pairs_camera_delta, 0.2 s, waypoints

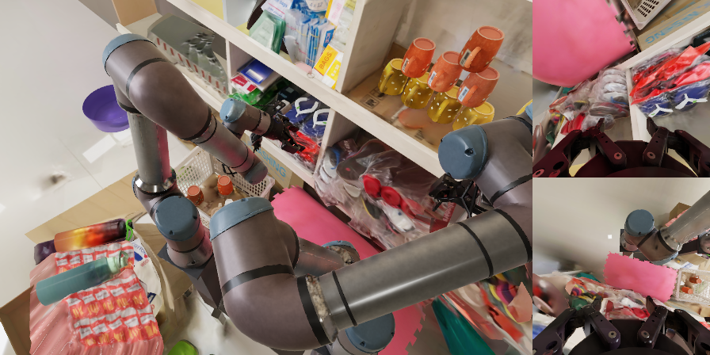R 420 86 725, -1 57 82, -88 -40 27, 88. L 122 -137 1170, 76 22 61, -19 -83 52, 83. Camera 1723, 0 -57 -82

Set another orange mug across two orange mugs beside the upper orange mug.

R: position x=+0 y=+0 z=+0 | L: position x=-80 y=+29 z=+104 rotation rx=-9.0 ry=-12.4 rz=-4.5 grip=-1
